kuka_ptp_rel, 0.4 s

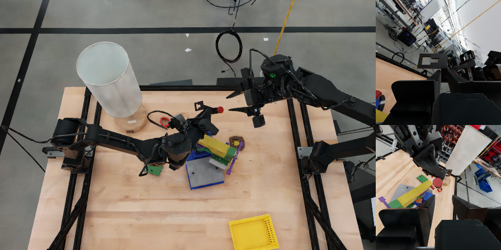R joints -28 72 72 -36 -22 -44, 125 -110 317, 4 82 -57, 89 23 40, 33. L joints -5 109 74 34 -65 -55, 104 -36 303, 86 -51 -2, -28 -50 82, 10. Camera -271 15 1049, 40 1 -92, 1 -100 -1

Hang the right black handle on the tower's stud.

R: GRIP(33.1)
L: PTP_REL {A1 0.52, A2 2.68, A3 2.44, A4 2.33, A5 -1.49, A6 0.30}
L: GRIP(0.0)
